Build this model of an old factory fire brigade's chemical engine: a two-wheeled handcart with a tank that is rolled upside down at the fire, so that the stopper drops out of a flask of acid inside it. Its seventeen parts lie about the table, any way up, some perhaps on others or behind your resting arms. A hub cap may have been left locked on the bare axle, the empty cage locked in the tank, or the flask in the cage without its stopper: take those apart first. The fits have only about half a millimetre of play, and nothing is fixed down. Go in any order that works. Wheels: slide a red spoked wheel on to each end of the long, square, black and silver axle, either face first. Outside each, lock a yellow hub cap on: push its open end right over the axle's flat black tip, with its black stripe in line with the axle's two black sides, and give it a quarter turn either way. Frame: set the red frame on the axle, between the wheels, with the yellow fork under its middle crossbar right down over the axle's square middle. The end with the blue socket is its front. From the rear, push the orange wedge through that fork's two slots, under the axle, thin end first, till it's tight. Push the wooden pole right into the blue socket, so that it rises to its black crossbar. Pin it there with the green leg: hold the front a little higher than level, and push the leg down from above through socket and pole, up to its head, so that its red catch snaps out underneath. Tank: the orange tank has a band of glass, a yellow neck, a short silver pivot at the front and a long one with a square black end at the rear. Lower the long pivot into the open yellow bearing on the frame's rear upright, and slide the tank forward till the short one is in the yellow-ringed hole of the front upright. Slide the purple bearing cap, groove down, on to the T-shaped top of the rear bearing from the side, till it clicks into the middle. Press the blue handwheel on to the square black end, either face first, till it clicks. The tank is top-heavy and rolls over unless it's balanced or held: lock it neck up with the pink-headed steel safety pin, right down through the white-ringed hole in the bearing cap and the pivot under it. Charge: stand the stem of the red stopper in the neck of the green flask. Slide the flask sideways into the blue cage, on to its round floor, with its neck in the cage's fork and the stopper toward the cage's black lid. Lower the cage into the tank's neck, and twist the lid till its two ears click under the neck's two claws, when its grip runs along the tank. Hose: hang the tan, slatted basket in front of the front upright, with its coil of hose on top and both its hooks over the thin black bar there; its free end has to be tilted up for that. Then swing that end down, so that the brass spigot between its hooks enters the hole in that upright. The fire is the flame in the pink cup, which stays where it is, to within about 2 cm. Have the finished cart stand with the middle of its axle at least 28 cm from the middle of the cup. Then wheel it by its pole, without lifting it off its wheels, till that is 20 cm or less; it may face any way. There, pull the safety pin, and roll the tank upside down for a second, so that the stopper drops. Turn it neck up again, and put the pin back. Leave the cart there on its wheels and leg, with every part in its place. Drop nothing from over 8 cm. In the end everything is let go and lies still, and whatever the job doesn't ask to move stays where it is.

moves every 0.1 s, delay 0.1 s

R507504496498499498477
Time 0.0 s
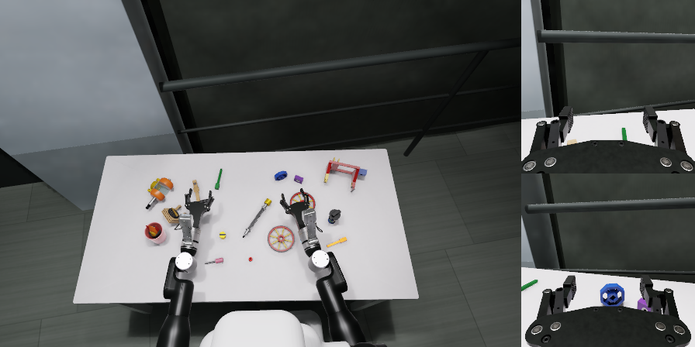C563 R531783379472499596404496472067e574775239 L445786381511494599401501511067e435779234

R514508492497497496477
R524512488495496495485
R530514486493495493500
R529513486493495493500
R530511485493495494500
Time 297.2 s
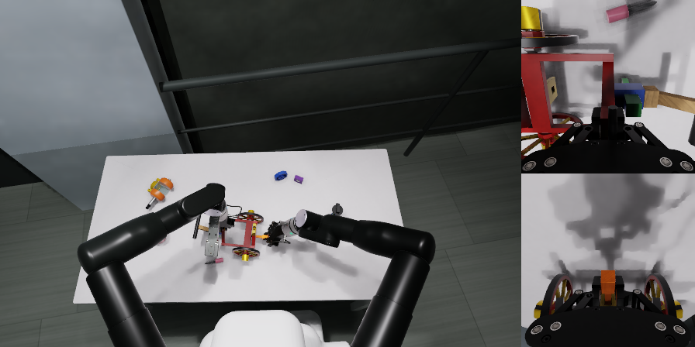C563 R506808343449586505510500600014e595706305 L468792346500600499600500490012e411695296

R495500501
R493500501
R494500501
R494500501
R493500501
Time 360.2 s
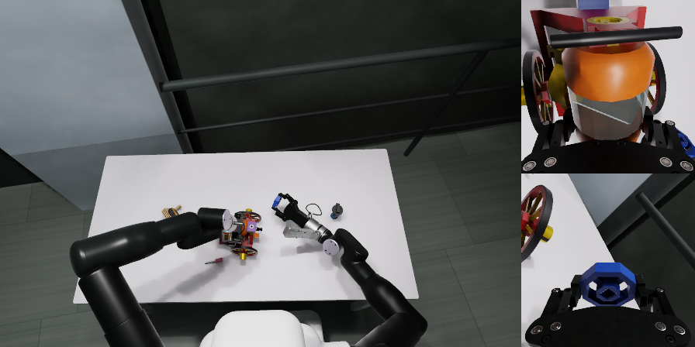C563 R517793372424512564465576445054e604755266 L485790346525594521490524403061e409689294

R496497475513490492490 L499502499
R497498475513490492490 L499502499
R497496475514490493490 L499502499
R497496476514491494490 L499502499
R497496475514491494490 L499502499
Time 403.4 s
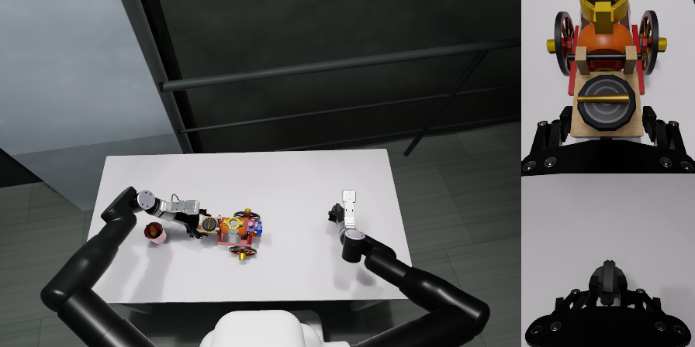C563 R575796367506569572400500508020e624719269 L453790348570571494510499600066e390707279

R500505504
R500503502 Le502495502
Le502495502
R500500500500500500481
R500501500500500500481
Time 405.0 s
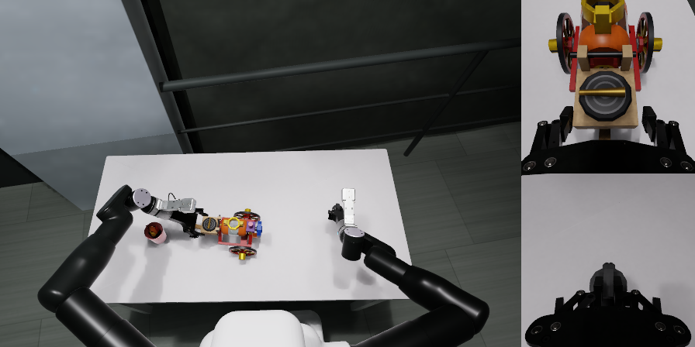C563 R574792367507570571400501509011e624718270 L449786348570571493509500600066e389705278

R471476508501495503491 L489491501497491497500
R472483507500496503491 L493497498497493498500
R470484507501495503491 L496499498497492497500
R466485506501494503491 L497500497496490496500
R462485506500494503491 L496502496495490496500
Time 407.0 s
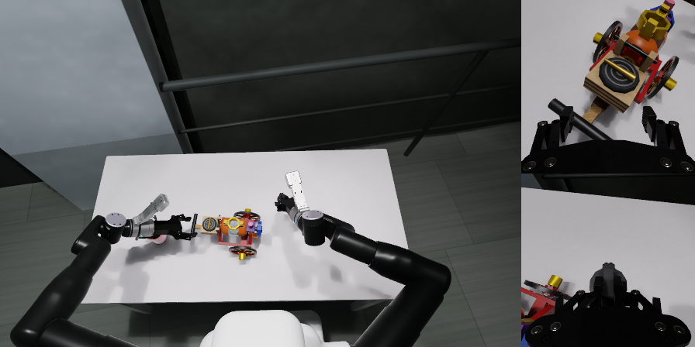C563 R521771367475571566404491474010e609723291 L441785346579556523456527586066e378709258

R464479493501491500491 L496503495495490496500
R478484497502495501491 L498503495496494498500
R479485495501495500491 L498503496496494497500
R473483492501493499491 L498503496495491496500
R466478490502491500491 L496504495495490496500
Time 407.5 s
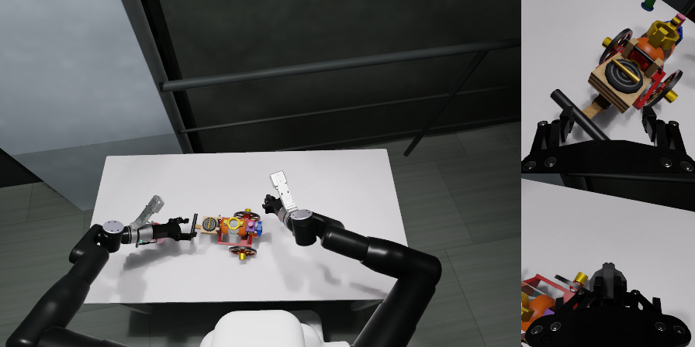C563 R507764363468572562408492462010e604722296 L439786345579553532445536576066e377710253

R479485495502495500491 L499502495497494498500
R480485493502495500491 L498503495496494498500
R474483488501493499491 L498502496495491496500
R468480485502490499491 L496503495495490496500
R479485492502494500491 L498503495497494498500
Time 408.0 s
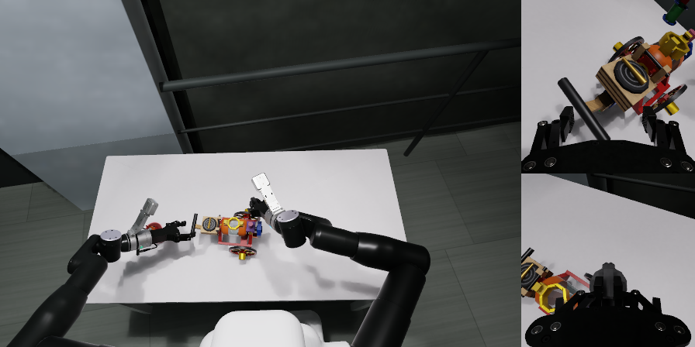C563 R494758357462571559413494451010e597720301 L438786344576551540437544564066e376711248

R480486490502494499491e491484510 L499503495496494497500
R475483486502492498491e488480512 L498503496495491496500
R470479484503490498491 L496504495495490496500
R481485490502494499491 L499503495496494498500
R484494489502495499491 L498504494495492497500
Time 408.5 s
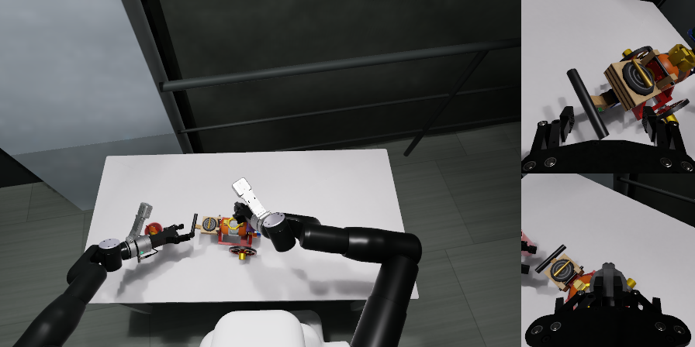C563 R484752350456571555420497441010e591714306 L436787343573550547431551552066e375712242

R483498488502494498491 L497503495495489495500
R484499488502494498491e491487506 L497504494495491496500
R491503495502497499491e496488503 L497504494494490496500
R497507499 L496503494493487495500
R498505499 L498503494496492496500
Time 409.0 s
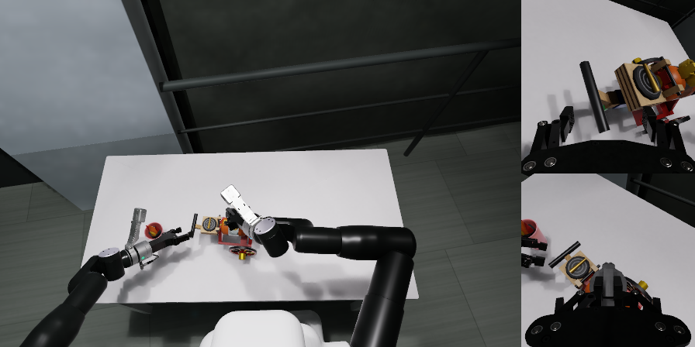C563 R478754347455571554423500436010e588712308 L434788342566549558427561532066e375713237

R499501499 L498504494495491496460
R499498499 L495504495493486495460
Re502490500 L497503494496491496471
Re502489500 L501504496497493497491
R501496501 L501505499495490496500
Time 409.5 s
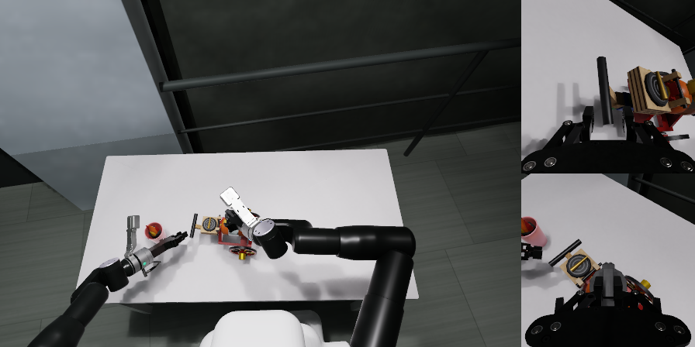C563 R478755346455571554424500435010e587711308 L432789341558549565427567515026e375713232

L504506499496493497500
L506506501498498498500
L507506502
L503504501
Re501493500 L501502499
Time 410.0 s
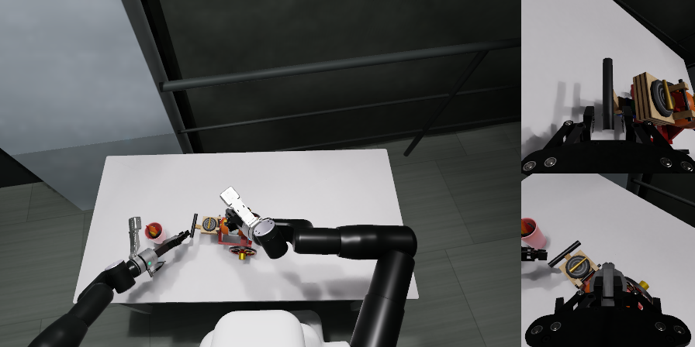C563 R478755346455571554424500436010e588710308 L434791342556549567429570508026e375713234

Re501493500 L501501498
L501501498
L501501498
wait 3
L503503502500499500500
L507505505
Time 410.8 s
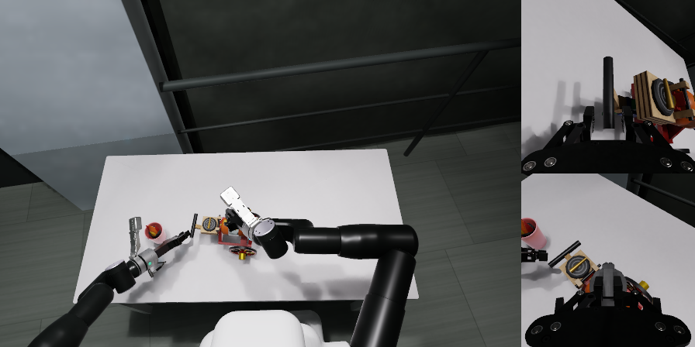C563 R478755346454571554424500436010e588708308 L434792342555549567429570507026e375713235

L510507507
L509508509
L506508509
L505507507
L504505506
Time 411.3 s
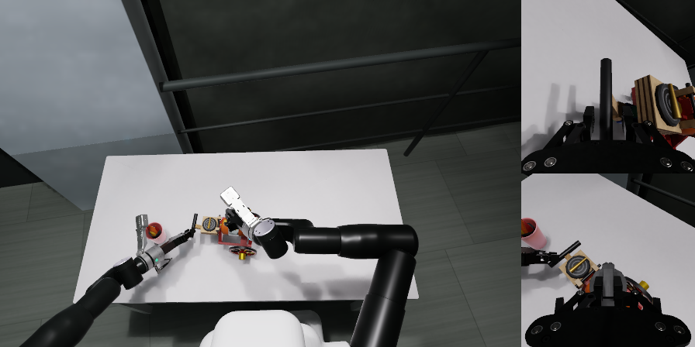C563 R478755346454571554424500436010e588708308 L438795346556549567429570507026e375713242

L504505505
L503505505
L503505505
L503504505
L502502503499500500473
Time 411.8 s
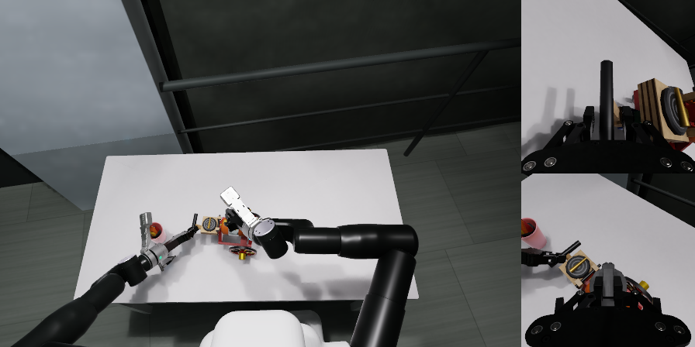C563 R478755346454571554424500436010e588708308 L440797348556549567429570507026e375713246

L500501501499499500473
L499500501500499500485
L499500502501500500488
L499500501500500500488
L499500501500500501488
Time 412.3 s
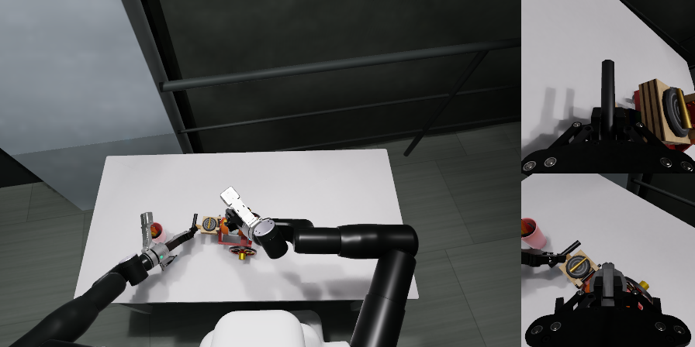C563 R478755346454571554424500436010e588708308 L440797348556549567430571506013e375713247

hold
hold
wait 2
R501500499500499501491
R502499499500500503491
R503499500
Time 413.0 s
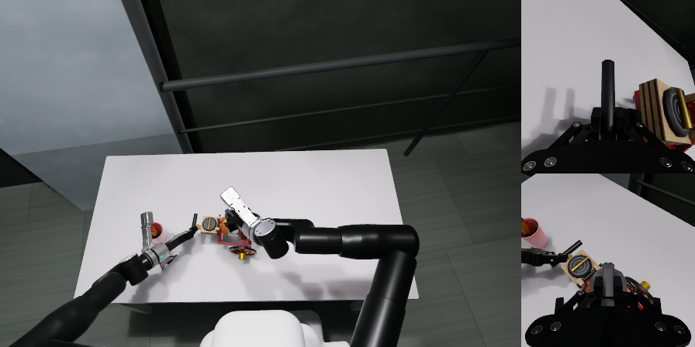C563 R479754346453570554424499435010e589708308 L440797348555550567429570506013e375713247

R501500499
R500501500
R499502500
R500503500
R500504500e500496500
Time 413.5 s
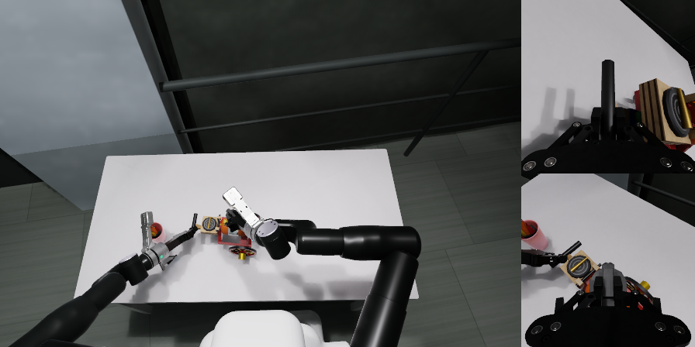C563 R479755346453570554423498436010e590709307 L440797348555550567429570506013e375713247

R499505500e500496500
R500503501
R500503501
R500504501
R500507500
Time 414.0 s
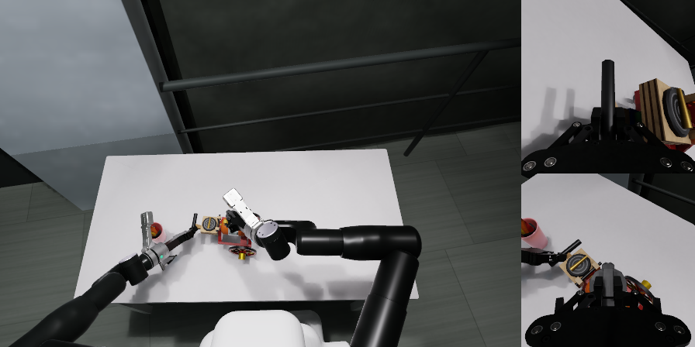C563 R479757346453570554424498435010e590708307 L440797348555550567429570506013e375713247

R500509500
R500507500
R500507500
R500508500
R500508500
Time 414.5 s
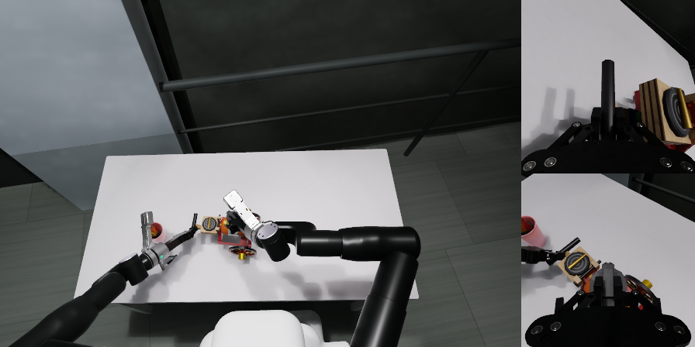C563 R479760346453569554424498436010e590710307 L440797348555550567429570506013e376713247

R500508500
R500509500
R499508500
R499508500
R500508500
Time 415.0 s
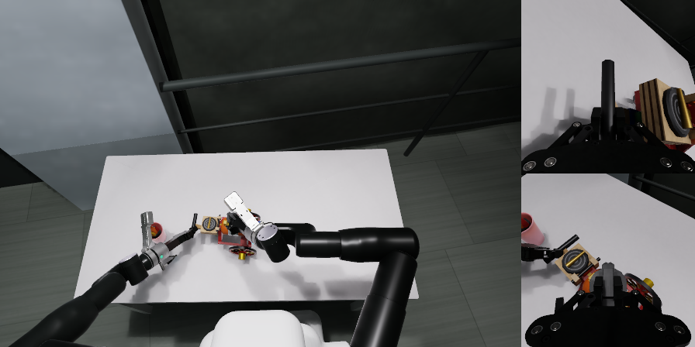C563 R479763346453570554423498436010e590711307 L440797348555550567429570506013e376713247

R500507499
R500508499
R500509500
R500508500
R499508499
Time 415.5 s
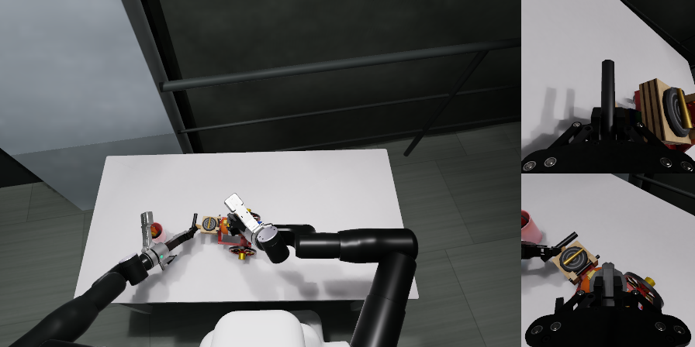C563 R479766346453569554423498436010e589713307 L440797348555550567429570506013e376713247

R499509499
R499508499
R499508499
R499509499
R499508499
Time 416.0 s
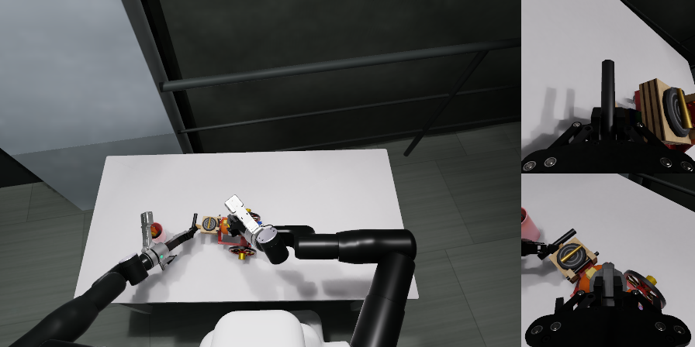C563 R479769346453569554423498436011e589714307 L440797348555550567429570506013e376713247

R499508499
R499509499
R499507499
R499507499
R499508499
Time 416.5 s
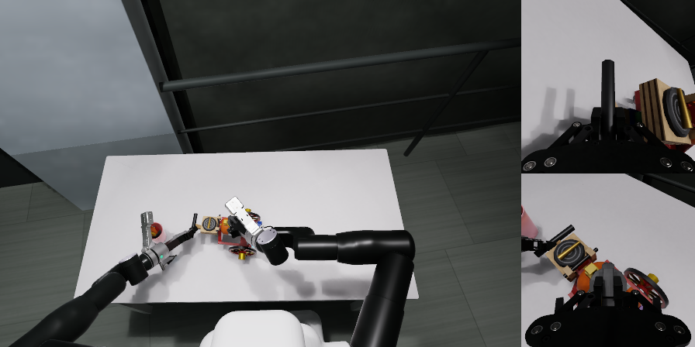C563 R479772346453569554423498436011e589715307 L440797348555550567429570506013e376713247

R499508499
R500505499
R500503498
R500503498
R500503498
R500503498
R500503498
R500503498
R500503498
R500502499499492500491
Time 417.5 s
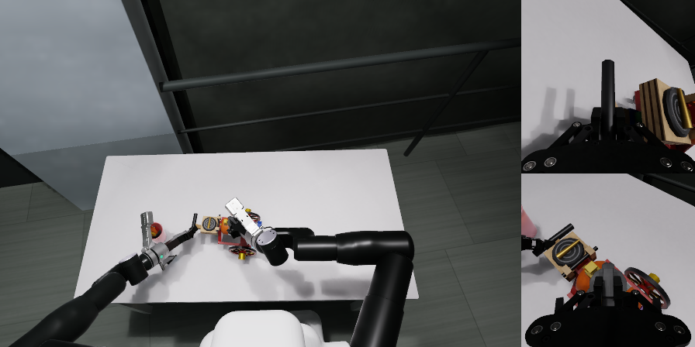C563 R479773347453569555423498436011e590715306 L440797348555550567429570506013e376713247

R500501500499484500491
R502501501500482499491
R503501501500483500491
R503501501500483500491
R503501501500483500491
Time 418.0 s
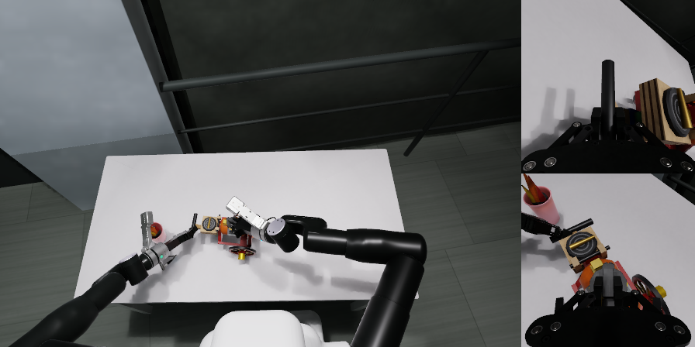C563 R478773346437569537447498415010e595711304 L440797348555550567429570506013e376713247

R502501501500483500491
R502501501500483499491
R502501502500483499491
R502501502500483500491e497497502
R501501502500483500491e494498504
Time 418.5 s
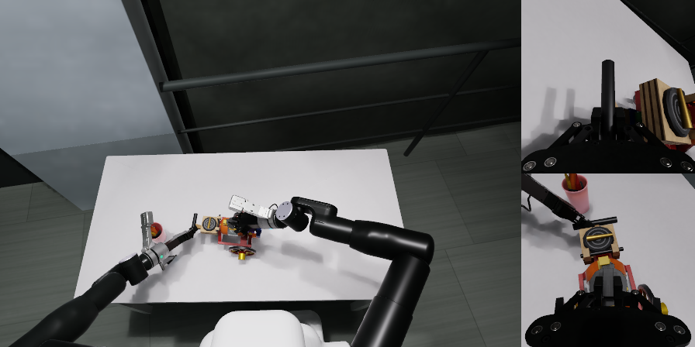C563 R478773346429568515478499403010e595707304 L440797348555550567429570506013e376713247

R501501502499483500491
R500501501500490500491
hold
hold
hold
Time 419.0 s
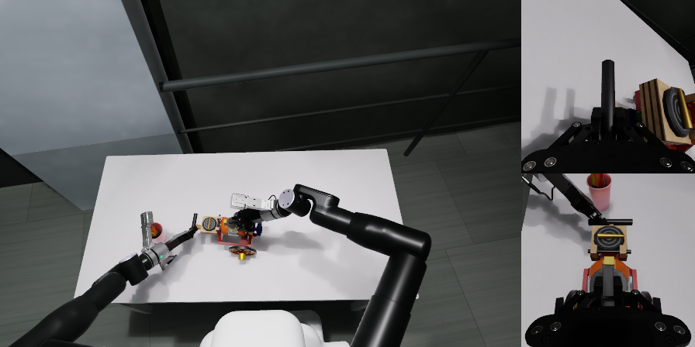C563 R478773347427568504492498400010e593706305 L440797348555550567429570506013e376713247

R500501500500500499514 L500500500500500500514
R500501500500500499511 L500500500500500500511
R500501500500500500508 L500500500500500500508
hold
hold
hold
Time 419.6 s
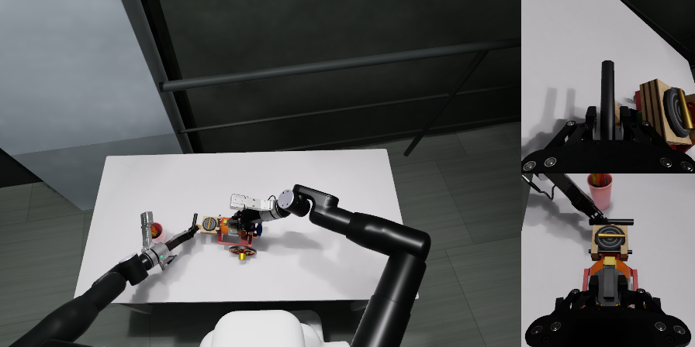C563 R478774346427568504492498400020e594705305 L440797348555550567429570506022e375713245

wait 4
R504496500 L497497496
R508492499 L493494492
R514486498501499501500 L488488486
R518481498503498501500 L484484482
R519484499509497502540 L487480487503502499505
R517488498514495504540 L493478493507505498505
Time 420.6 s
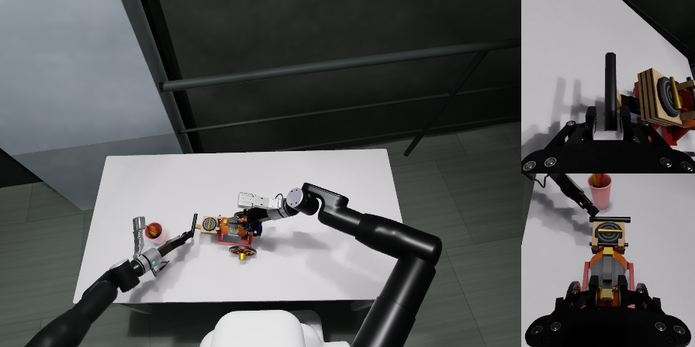C563 R485767347426566507494504400032e600704301 L435792341556550566429570508024e375713237

R517495496515494505535 L500480500510511497500
R517499496516494505516 L504484504510514497500
R517502495516494504506 L504488506510515498500
R516502494516494504500 L505490505509516499500
R516503495515494505500 L504494505508517500500
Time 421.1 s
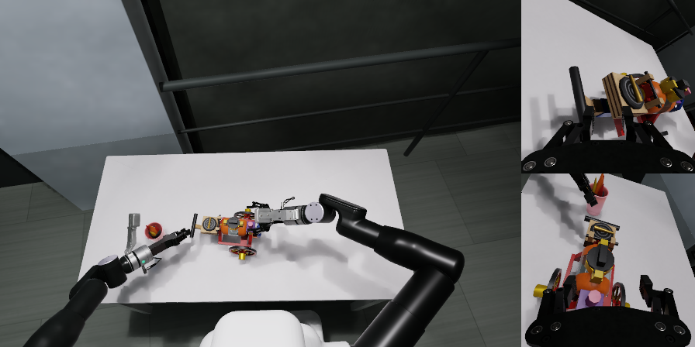C563 R493765346418555517504535406067e610704292 L437783342574535558438569538027e375713239

R516505495515494505500 L504496504508517501500
R517506496515495504500 L503498504508517502500
R516506495515495504500e512512483 L503498503507517503500
R516507495516494504500e511513484 L503499503507517504500e506505524
R516508495515494505500 L503499504507517505500e507506523
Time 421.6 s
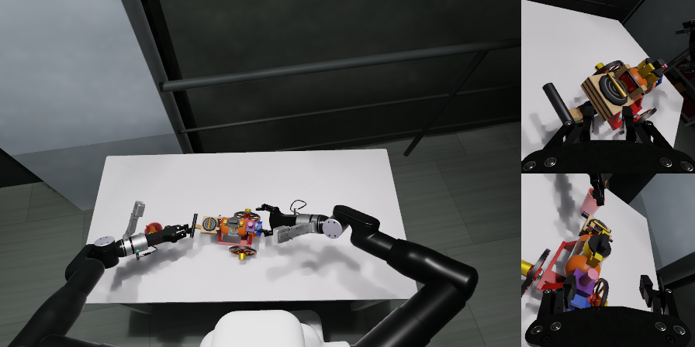C563 R501767345412541522510563423067e617708285 L439781343588532536452559565027e377712252

R517509497515495505500 L503499504506516505500
R517511497515495504500 L504499504507516506500
R517513497515494504500 L503499504507516507500
R517513498515494505500 L503498505507516508500
R517514498515495504500 L503498505507515509500
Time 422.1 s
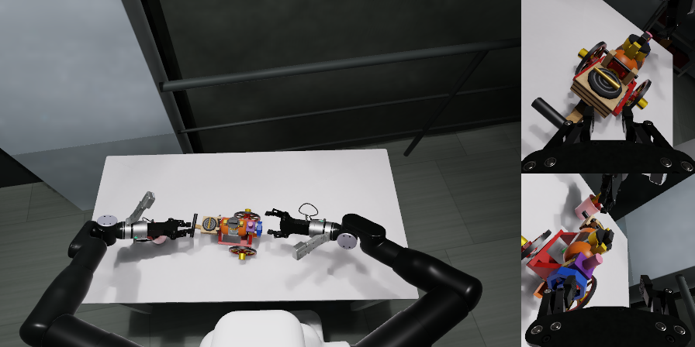C563 R509770344406525522509584447067e619713281 L440782344590541513468545583027e381712264

R516515497515495504500 L504498505507515509500
R515515497515494505500 L503499504507515510500
R515516497515494505500 L503500503507514511500
R515517498515494504500 L503500503506513512500
R514517498515495504500 L503500503506513512500
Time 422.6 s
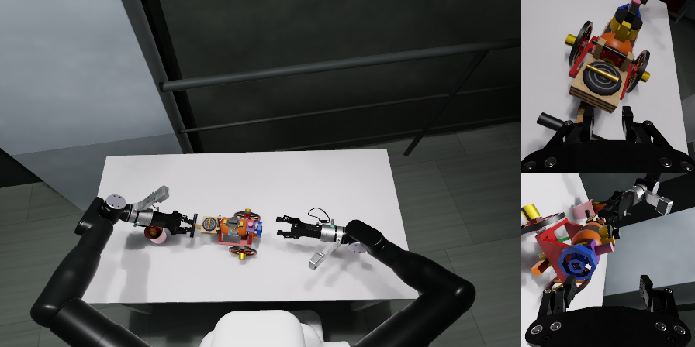C563 R518776343402510517506597475067e617720281 L441782345582558496483530594027e386709273

R514518498515495504500 L503500503506512513500
R514519498515494504500 L503501503506512514500
R510516500512496503500 L504500503506511514500
R506513500508498502500e491518502 L504501503506510515500
R502507500504499501500e496512499 L503501502506509515500
